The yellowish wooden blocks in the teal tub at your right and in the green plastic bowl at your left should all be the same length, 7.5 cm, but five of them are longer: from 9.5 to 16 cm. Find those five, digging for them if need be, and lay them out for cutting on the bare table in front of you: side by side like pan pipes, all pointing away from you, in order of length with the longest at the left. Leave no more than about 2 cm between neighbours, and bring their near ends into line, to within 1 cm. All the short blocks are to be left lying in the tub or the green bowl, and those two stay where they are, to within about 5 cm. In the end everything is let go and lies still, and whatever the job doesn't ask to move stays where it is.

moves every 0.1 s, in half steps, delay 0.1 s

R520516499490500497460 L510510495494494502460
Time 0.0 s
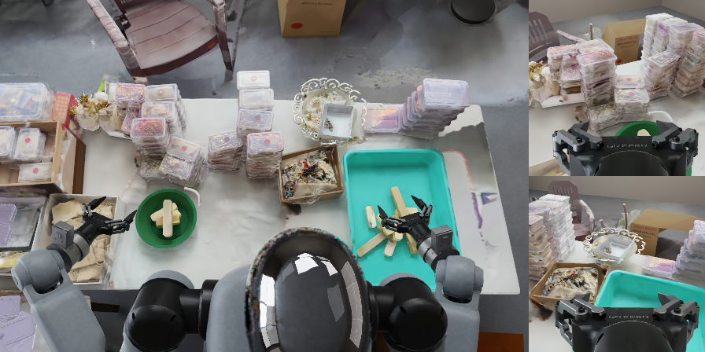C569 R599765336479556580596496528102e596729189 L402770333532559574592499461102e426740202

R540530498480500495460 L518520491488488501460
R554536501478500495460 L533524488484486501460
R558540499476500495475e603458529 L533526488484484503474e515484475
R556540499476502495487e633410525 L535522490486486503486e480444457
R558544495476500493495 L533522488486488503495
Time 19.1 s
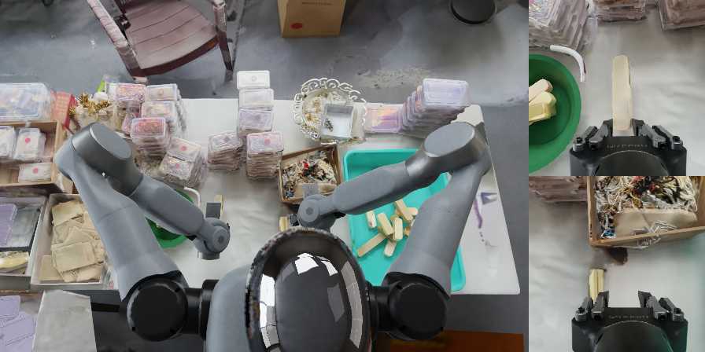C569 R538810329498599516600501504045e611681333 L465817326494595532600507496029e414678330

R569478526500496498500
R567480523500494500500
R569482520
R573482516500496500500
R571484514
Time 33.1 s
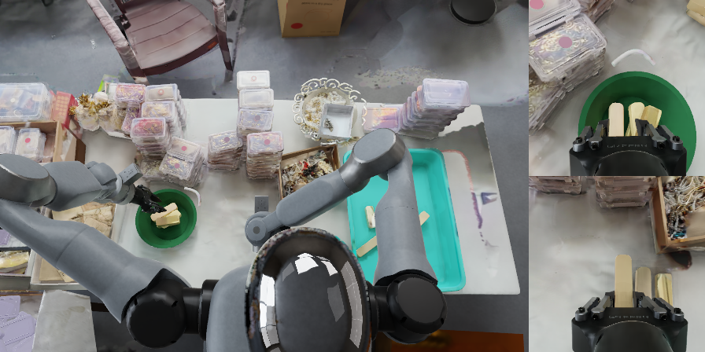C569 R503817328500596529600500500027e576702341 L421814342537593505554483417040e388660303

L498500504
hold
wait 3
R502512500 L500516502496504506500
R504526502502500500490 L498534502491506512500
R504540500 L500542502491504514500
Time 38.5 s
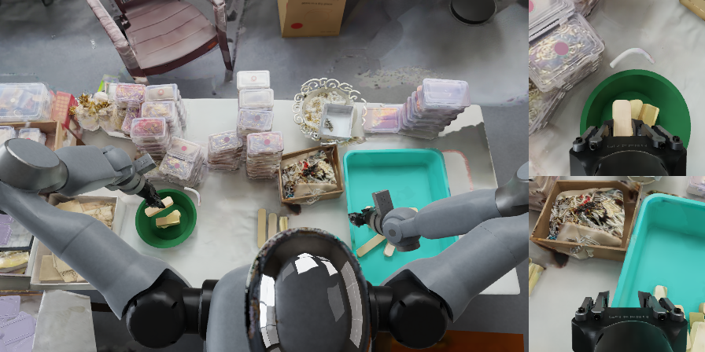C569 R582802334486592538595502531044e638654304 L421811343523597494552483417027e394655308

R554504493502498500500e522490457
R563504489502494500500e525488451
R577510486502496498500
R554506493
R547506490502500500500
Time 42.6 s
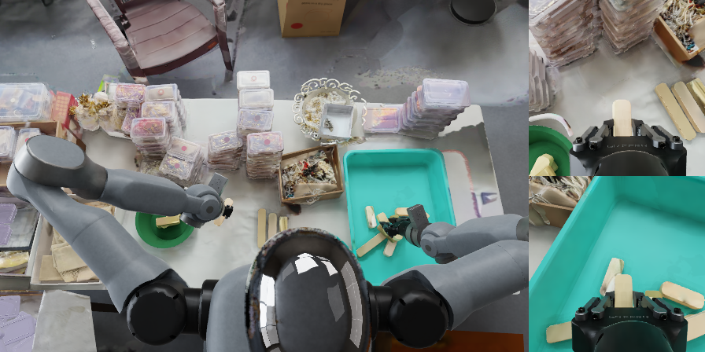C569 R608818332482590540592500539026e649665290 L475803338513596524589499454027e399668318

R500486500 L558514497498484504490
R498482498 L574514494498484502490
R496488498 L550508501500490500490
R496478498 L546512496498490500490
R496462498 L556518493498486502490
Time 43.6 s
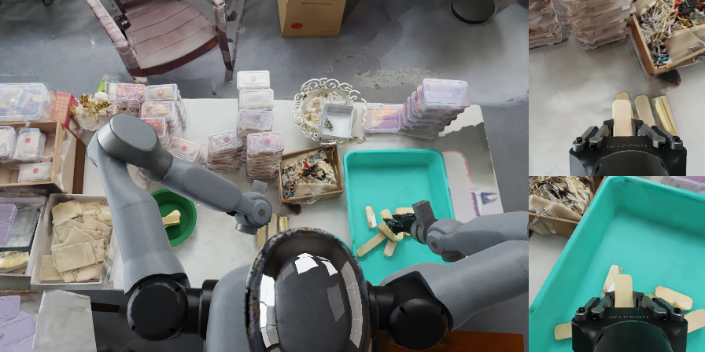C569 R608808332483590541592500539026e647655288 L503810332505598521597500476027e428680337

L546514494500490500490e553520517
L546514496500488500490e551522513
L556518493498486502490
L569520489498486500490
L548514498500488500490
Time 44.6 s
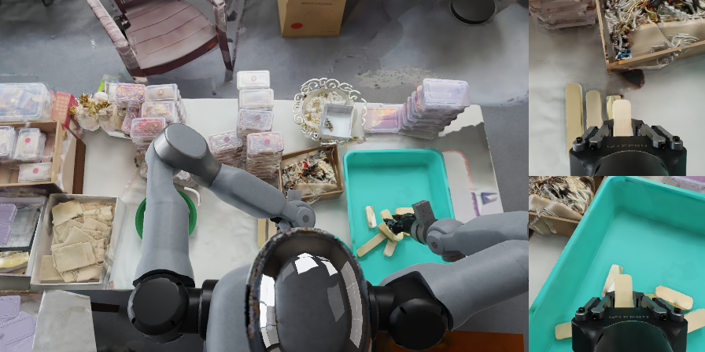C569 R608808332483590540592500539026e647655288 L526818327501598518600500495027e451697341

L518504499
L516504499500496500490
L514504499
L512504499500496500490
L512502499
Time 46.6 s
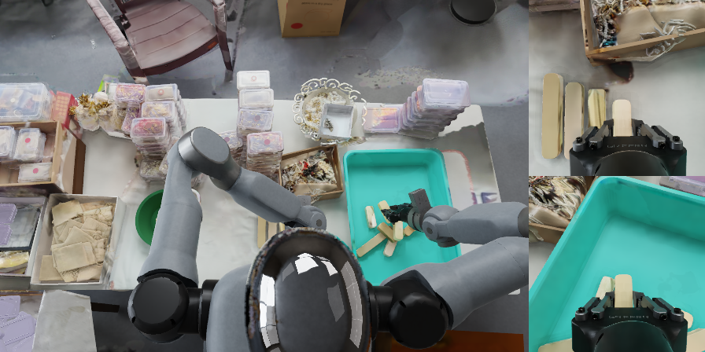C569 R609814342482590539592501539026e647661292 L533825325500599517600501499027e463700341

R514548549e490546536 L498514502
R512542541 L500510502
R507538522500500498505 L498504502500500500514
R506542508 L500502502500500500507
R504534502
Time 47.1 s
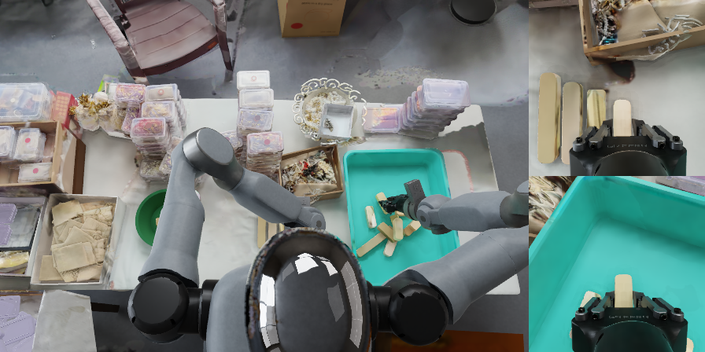C569 R611824352483590539592500539026e644670300 L533829325499599517600501499033e465699341

R504522500
R502510502500500500514 L500480498
R504504502500500498508 L500460496
L496438496e456496502
L488430493e442504501
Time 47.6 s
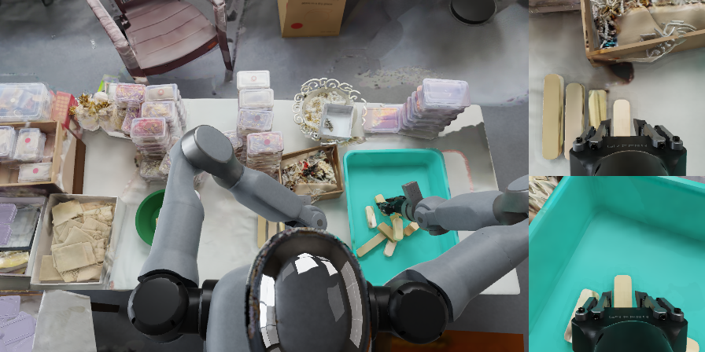C569 R611828352483591539592500539035e643673303 L533824326499598518600501499035e463697341

L493454488
R502488498 L474472493502502498500
R502474494 L442478501e434492497
R504468492e520478463 L430478498504500500500e426490494
R507460486500504502500e525474449 L434482495
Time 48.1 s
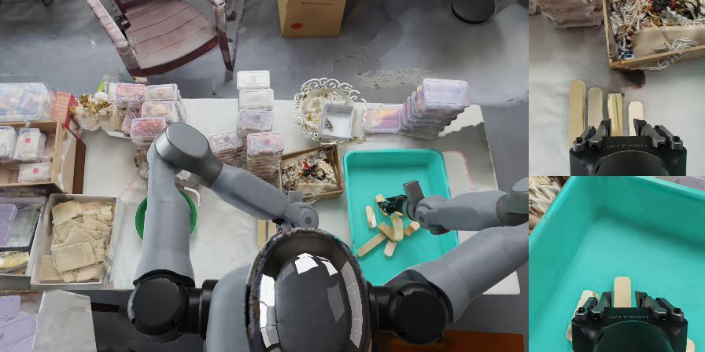C569 R611825352484591539592499540034e644671300 L524814326499598520600501500035e450696341

R507452484500506502500 L432484497504500500500
R505448482500506500500 L428486502
R507458472502514500511 L430488496504502500500
R508470462504520502511 L428488500
R506478452504524502508e528504419 L428488496504500500500
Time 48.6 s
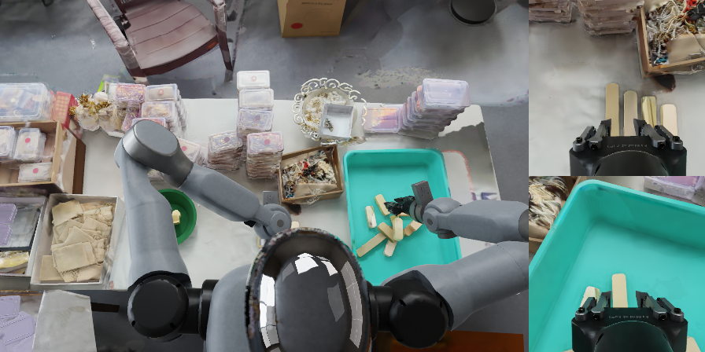C569 R614814347487590541595499532040e649664287 L506810327499597524600501500035e434690339

R506482456504524502500e524508423 L430486500e451452485
R502486456504524502500 L430486496504500500500e453448484
R506488458504524502500 L428484502
R504488456504524502500 L428484496502500500500
R508488456504524502500 L430482500504500500500
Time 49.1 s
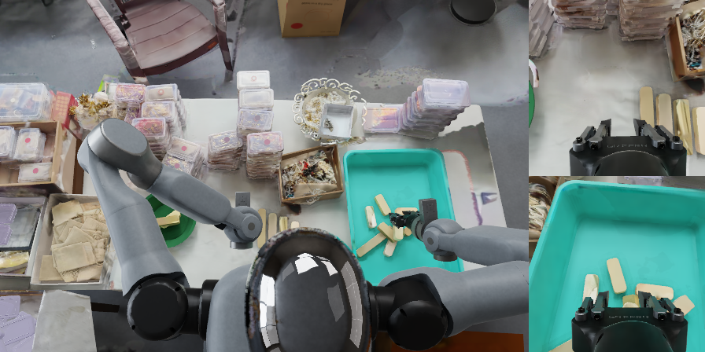C569 R616810337495589546599499513045e654664274 L490808327499596527600501500035e421681335

R504490456502524502500 L432482499504500500500
R508490456502522500500 L432480497504500500500e446454461
R506488458504522502500 L432476499504500500500e442452453
R508490454502524500500 L432476499504500500500
R503494472500514500500 L434474499
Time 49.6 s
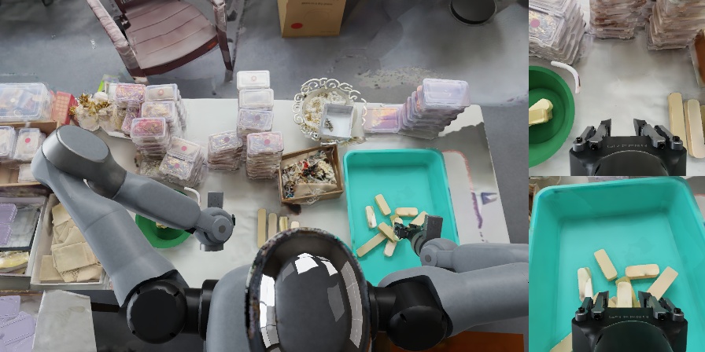C569 R620807326506586550599500488045e653661272 L470802329499595532600501500035e405669323

R495498490 L436472497
L442472501
L464482498
L472486499
L472486499
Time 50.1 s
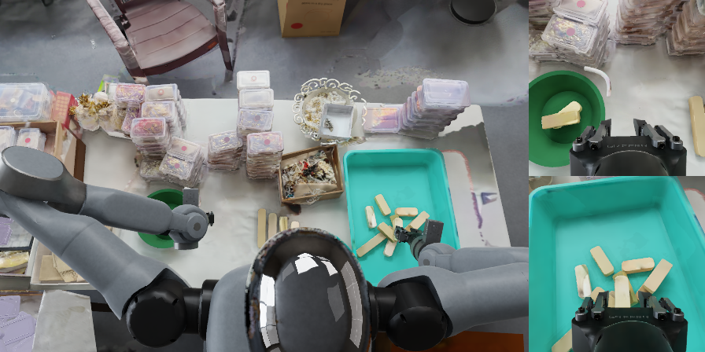C569 R620806324508587549599500485045e653661272 L456796329499595533600501500035e391661307

L470486500502500498500
L478488501e472496453
L482492497
L488492499
L490494497
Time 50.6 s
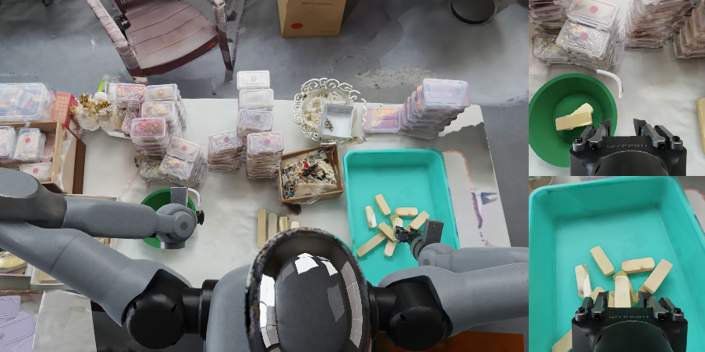C569 R620806324508587549599500485045e653661272 L450794330499594534600501500035e385658296

L492494498
L492494498
L492494500
L494496498
L496496498
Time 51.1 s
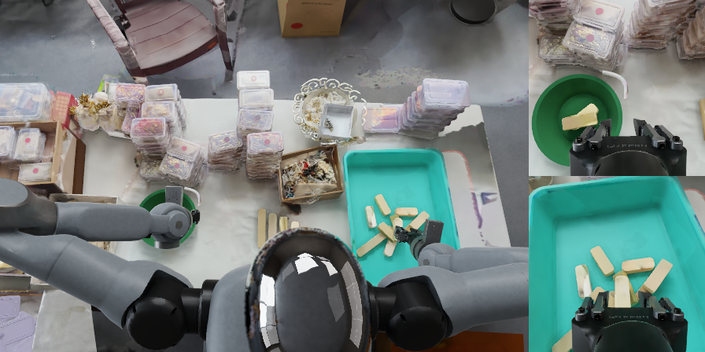C569 R620806324508587549599500485045e653661272 L447792330499594534600501500035e383657292

hold
hold
L504500498
L504500498
hold
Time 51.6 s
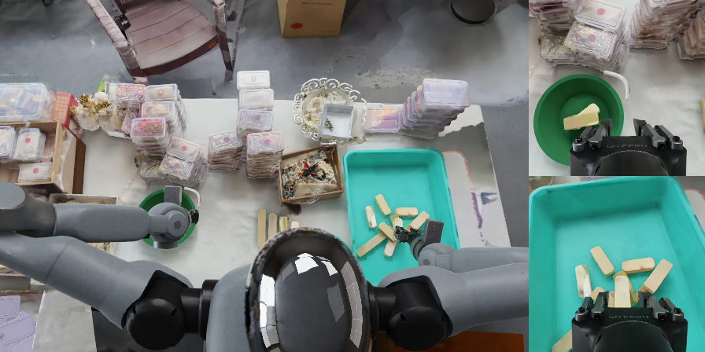C569 R620806324508587549599500485045e654662271 L446792330499594534600501500035e382656290

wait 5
R502522506502496500500
R501544514506494500500
R507554516506500500500
R509550518506502498500
R509536518
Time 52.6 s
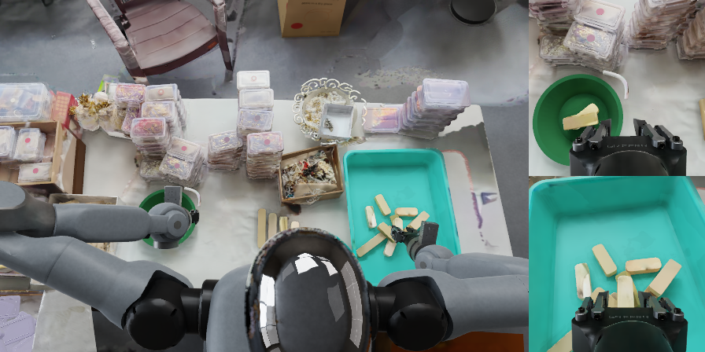C569 R619814327506585553599500488045e656672262 L447792330500594534600500500035e382656290

R509528512
R505514510502502500460
R504504506502502500460
R504500504500500500467
R504500502500500500474
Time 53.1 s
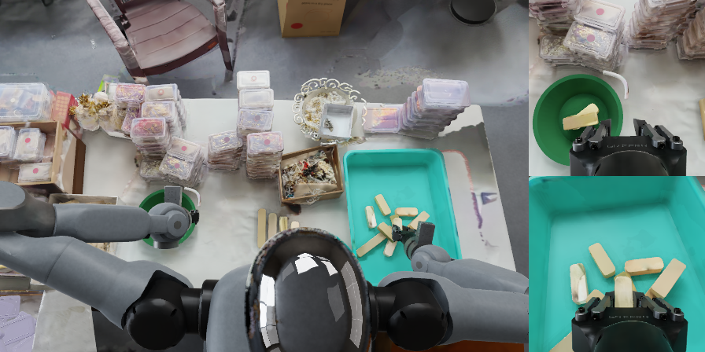C569 R620819329507584554599500487027e657684251 L447792330500594534600500500035e382656290

R504500502500500500474
R502500502500500500474
R502488502
R502476500
R496456498
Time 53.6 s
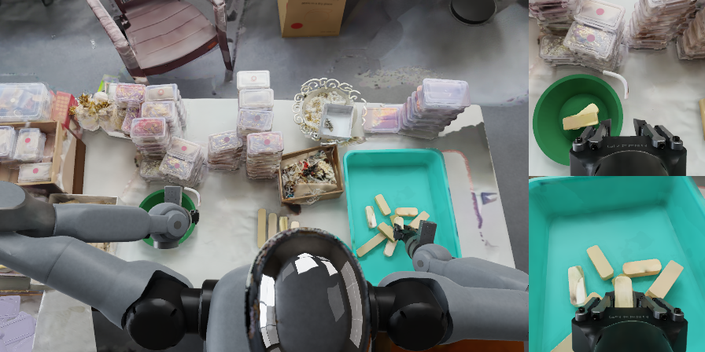C569 R621817330507584554599500486027e657680254 L447792330500594534600500500035e382656290

R494442494
R492462494
R494488494
R496502494
hold
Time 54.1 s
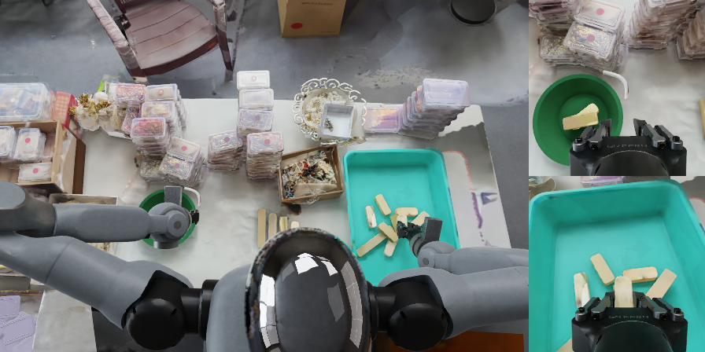C569 R621809329507584554599500487027e655666269 L447792330500594534600500500035e382656290

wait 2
R507512480502500500490
R518524461
R529540439500502500490
R531542439
R529540443500502498490
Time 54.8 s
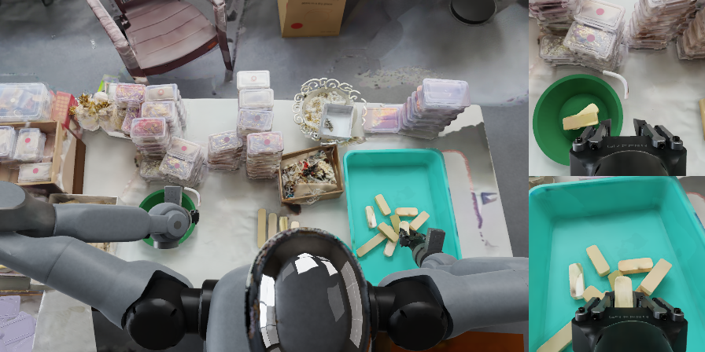C569 R623813323506583556599501488027e655669267 L447792330500594534600500500035e382656290

R527548451
R524558455502502498490
R518538471
R511528487500502500506
R502528500
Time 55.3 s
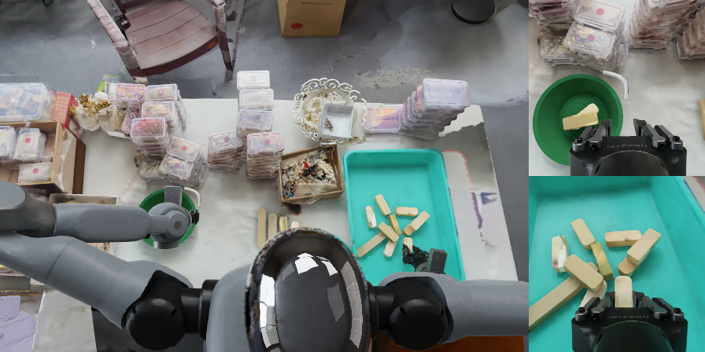C569 R628824313507582557599500487026e657679256 L447792330500594534600500500035e382656290

R504528498
R504518502
R504508504500502500514
R504502502500500500508
R502500502500500500505
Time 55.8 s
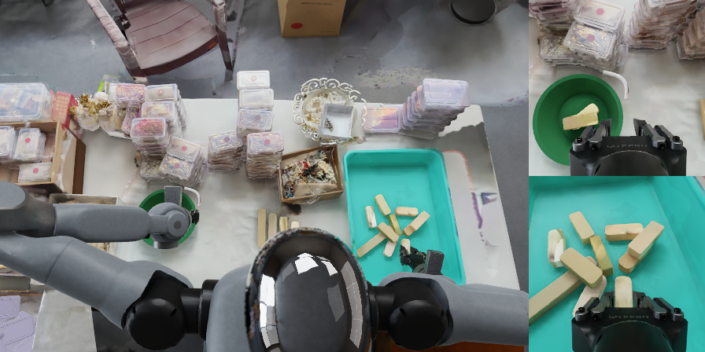C569 R628828313507582557599500487032e657684250 L447792330500594534600500500035e382656290

hold
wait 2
R502482494
R501462488
R489444481498490500500
R481436477496484500500
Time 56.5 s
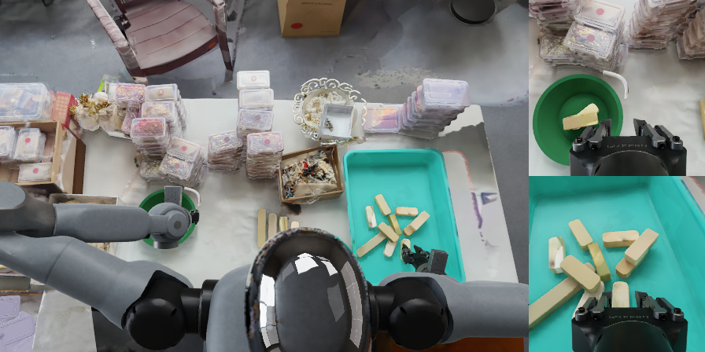C569 R629822313507581558599500487035e657678257 L447792330500594534600500500035e382656290

R479452487496472500510
R474472497496464500510e486452541
R482486505496462498507e491466516
R485488513498464498500
R489490517498464498500
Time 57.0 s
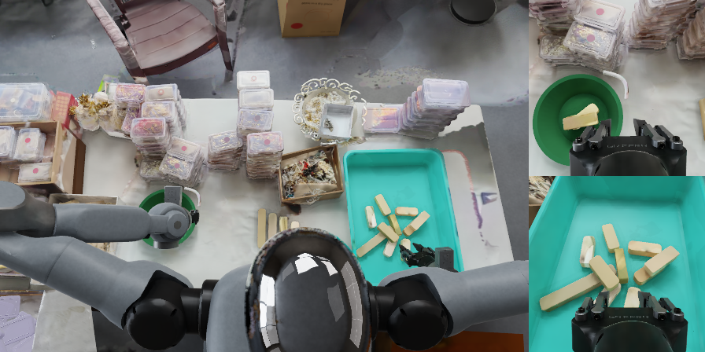C569 R623813312491583556599500515044e653664274 L447792330500594534600500500035e382656290

R487494515498464498500
R487494519498462498500e496482502
R485494515498462498500e496484498
R497494516500482498500
R497496512498484498500
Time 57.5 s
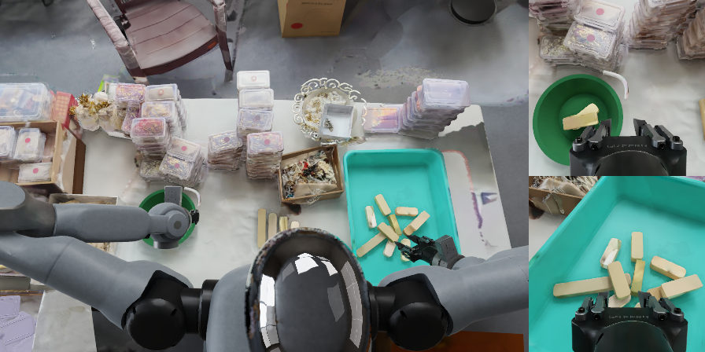C569 R619811316475584549589500545044e652659277 L447792330500594534600500500035e382656290

R488496509498476500500
R491496514500476500500
R498500504500488500500e500498494
R500500504500490498500e500498494
R494498504498486500500
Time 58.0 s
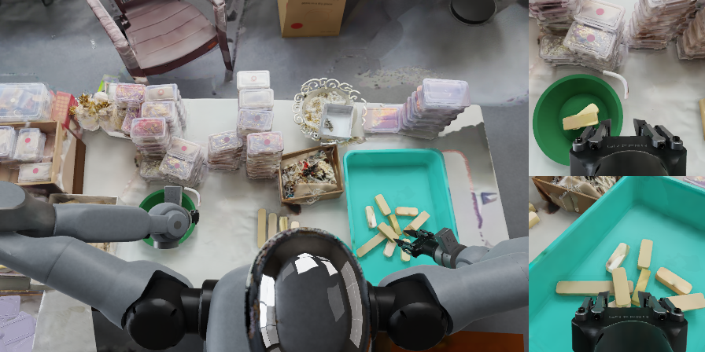C569 R617810318469584544581500558044e651657279 L447792330500594534600500500035e382656290

R492496508498482500500
R494496510500480498500
R496500504500488498500
hold
hold
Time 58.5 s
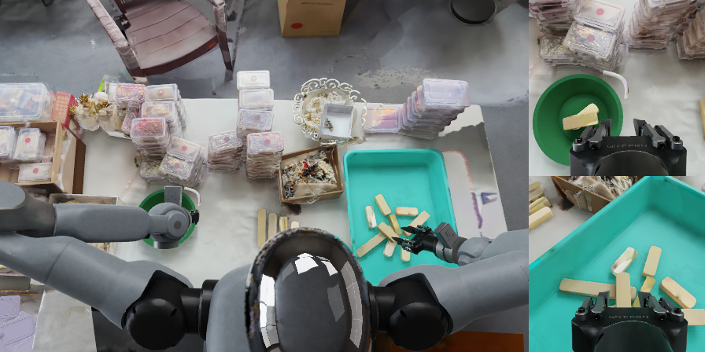C569 R615810320464584539573500568044e651657279 L447792330500594534600500500035e382656290

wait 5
R498522508
R495542514500498500500
R489548517
R489548519
R489536515
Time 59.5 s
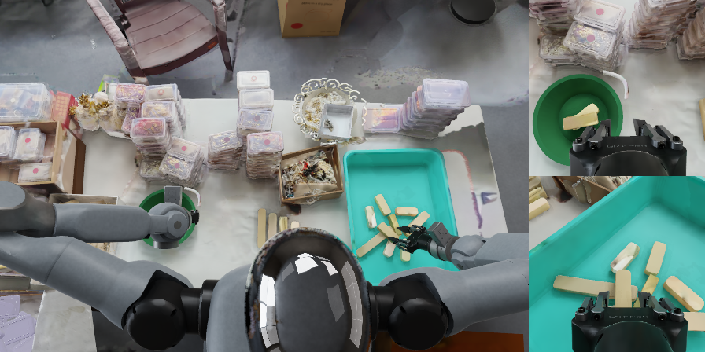C569 R613818322463585538572500570044e654666275 L447792330500594534600500500035e382656290

R491526512
R494514506500502502460
R498504502500502502460e503512482
R502502498500500500468e503506488
R502500500500500500475
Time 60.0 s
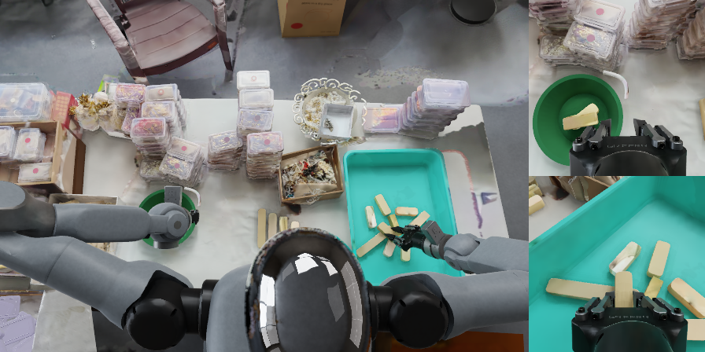C569 R612822324463585538572500569026e656674268 L447792330500594534600500500035e382656290

R502500500498502500475
R502500500500502500475
R500490498
R500478498
R496452502
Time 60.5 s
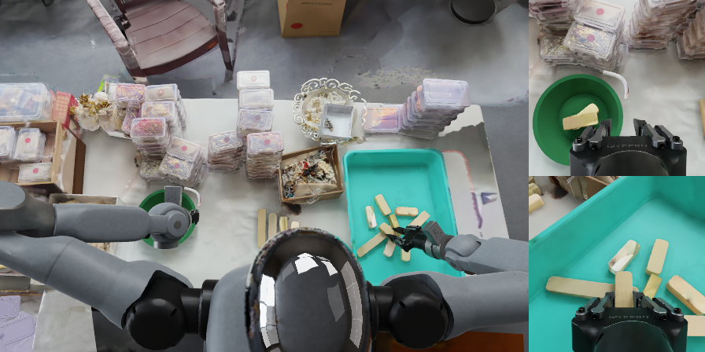C569 R613822323463585538573500569026e656672268 L447792330500594534600500500035e382656290

R496434504
R496456500
R496486500
R496498500
R496498502
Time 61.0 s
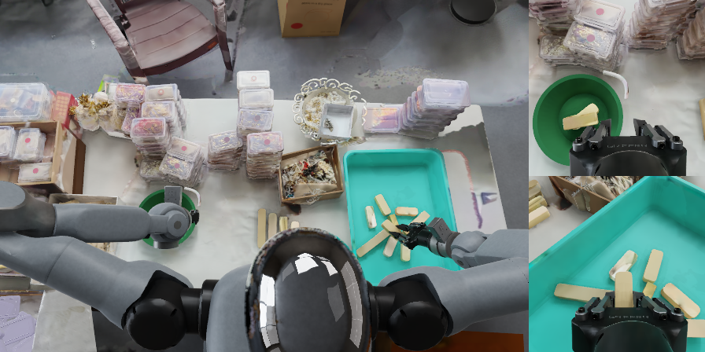C569 R612813324463585538572500569026e653662276 L447792330500594534600500500035e382656290

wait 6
R495508478
R490516455
R485526433
R484528427
R483526433
R483522433
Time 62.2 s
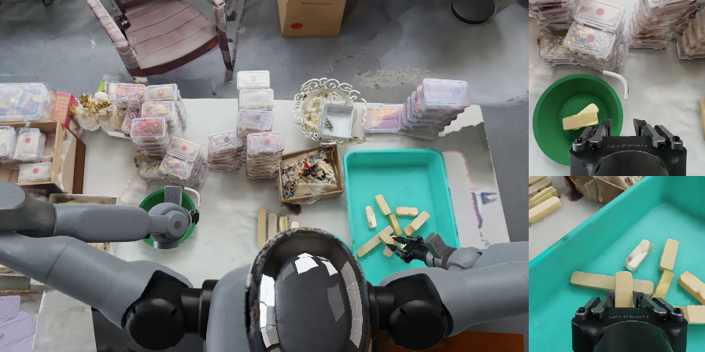C569 R610817313463585539572499569026e654665273 L447792330500594534600500500035e382656290

R484522429
R483520431
R488530453496502502505
R493540476
R502534492
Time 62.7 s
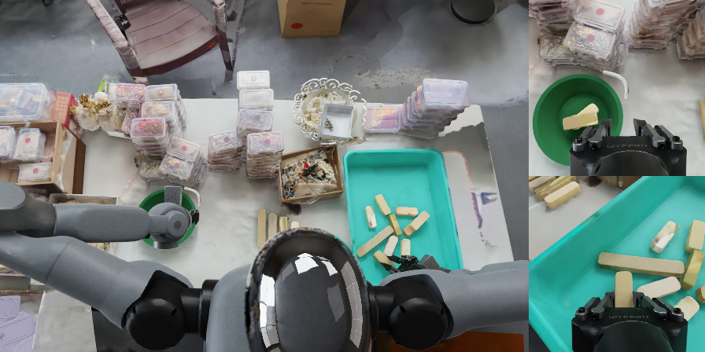C569 R606823299463585538572501569026e656671267 L447792330500594534600500500035e382656290

R506522498
R504510500500500500514
R502504498500500500508
R502502496
R502502496
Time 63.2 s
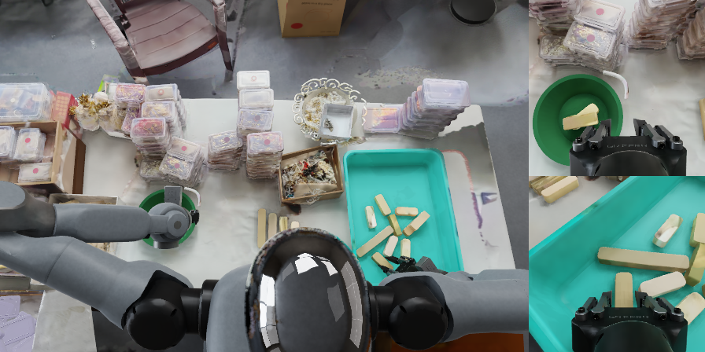C569 R606827299463585538573501569035e657675261 L447792330500594534600500500035e382656290

R502502496
R502502496
R506482492
R511462489
R509442484496504500511
R509434484494512500511
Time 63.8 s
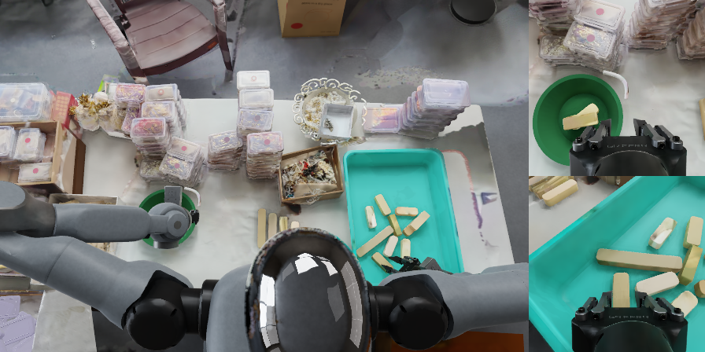C569 R608822298464584539574501567036e655670268 L447792330500594534600500500035e382656290

R500452496492522500508
R494476506490532501500
R487490511490534501500e501490484
R489496513490534501500e505496478
R485496519492536504500
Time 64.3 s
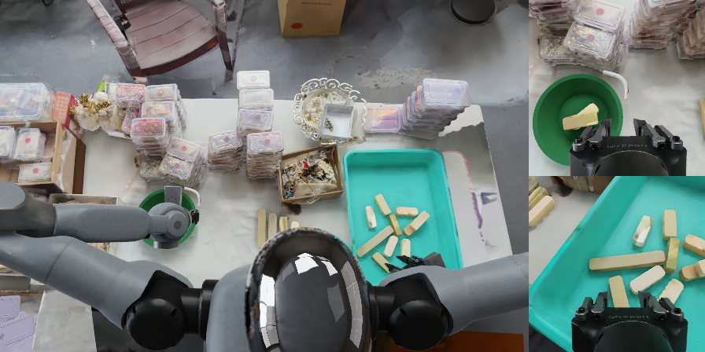C569 R609814298473588540587504549045e652661278 L447792330500594534600500500035e382656290

R485498517492536502500
R485496521492536502500
R483496519492534504500
R485496521494534504500
R485498519494534502500
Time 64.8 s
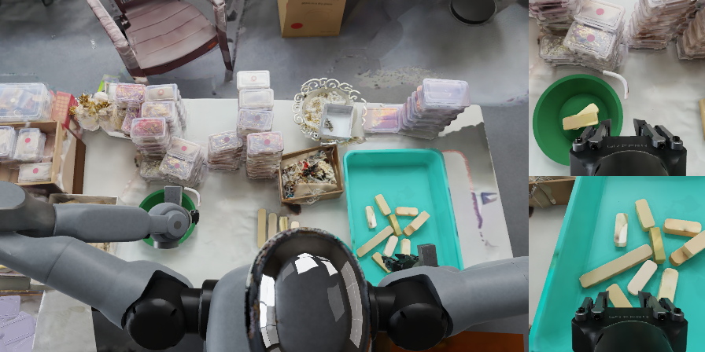C569 R608814302487591539599508513045e654663272 L447792330500594534600500500035e382656290

R483498521492534502500
R483498521492536504500
R485496523494536504500
R485496523494536504500
R485496523494534504500
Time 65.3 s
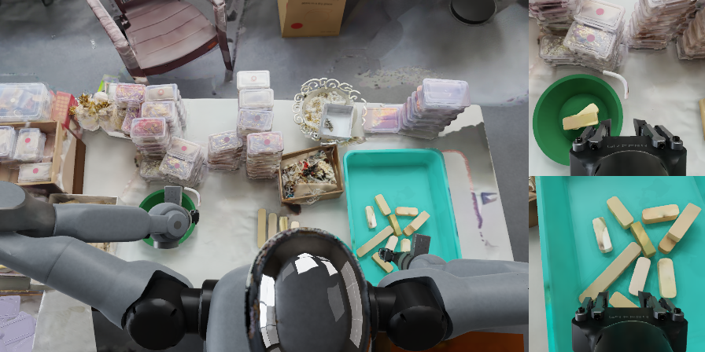C569 R606815306498594534598508482045e656668265 L447792330500594534600500500035e382656290

R485498523494534502500
R485498523492536502500
R483496525494536504500
R484496529494536504500
R485498523494536504500
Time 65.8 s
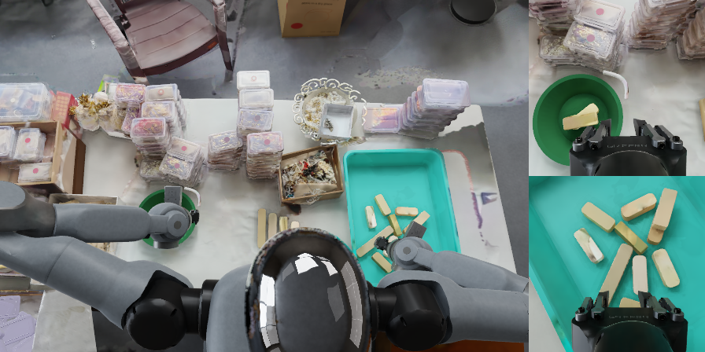C569 R604815310508597523585505448045e656686251 L447792330500594534600500500035e382656290

R489498527496534504500
R491498522496530502500
R495498522496522502500
R491498518496522502500
R495500516496526500500
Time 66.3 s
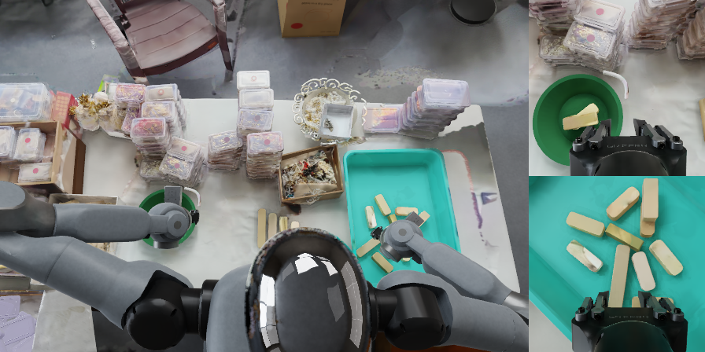C569 R602815314512598514568502427045e652705243 L447792330500594534600500500035e382656290

R489502513496524502500
R495500510498512502500
R498500506
hold
hold
